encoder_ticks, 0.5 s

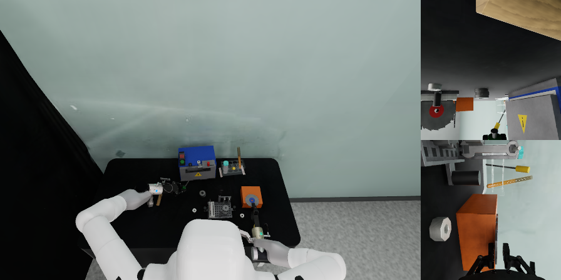R joints 36 54 -98 -97 6 42 -62, 453 -244 63, 100 3 -7, 7 -1 100, 14. L joints -81 48 121 -66 101 21 40, 527 166 100, 32 -83 -45, 93 36 0, 19. Camera -103 12 1194, 69 0 -73, 3 -100 2
2453,2664,932,947,2116,2525,1341,14,1130,2597,3427,1300,3194,2286,2508,19

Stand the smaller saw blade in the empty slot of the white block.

2477,2712,926,872,2102,2552,1364,0,1130,2597,3427,1300,3194,2286,2508,0
